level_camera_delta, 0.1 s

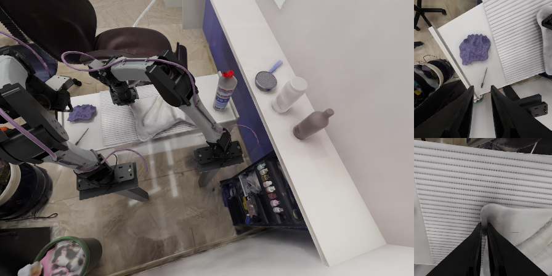R -268 735 472, -6 99 15, 93 0 38, 9. L -448 632 362, 2 99 12, 100 -1 -10, 27. Camera 780, 12 91 39, 99 -13 0

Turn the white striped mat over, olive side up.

R486458506508497513491 L499496505501500501501
